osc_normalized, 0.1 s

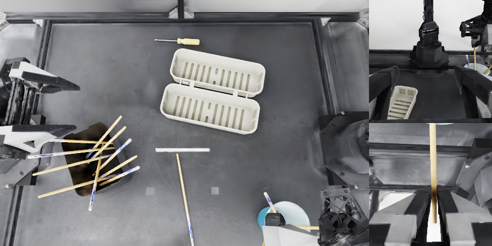R -178 -297 183, 4 -45 -89, 100 10 -1, 4. L 7 167 334, 2 -100 4, -100 -2 2, 57. Camera -123 -4 691, 28 0 -96, 0 -100 0

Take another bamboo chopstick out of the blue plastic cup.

[-0.003, -0.001, 0.007, 0.012, 0.006, 0.004, 1.00, 0.000, 0.000, 0.000, 0.000, 0.000, 0.000, -1.00]
